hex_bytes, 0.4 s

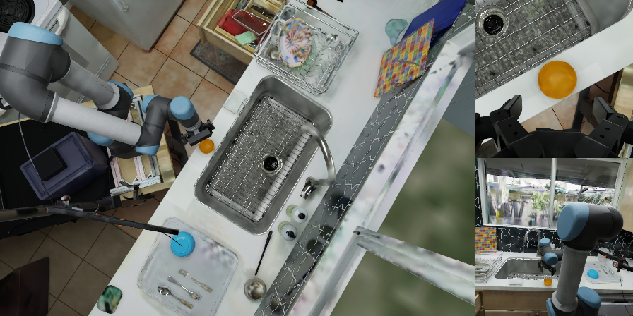R -157 1215 200, 12 97 -22, -88 0 -47, 85. Camera 1576, 0 100 9, 100 0 0

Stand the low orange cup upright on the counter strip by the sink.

7F77FE71F80080080000B
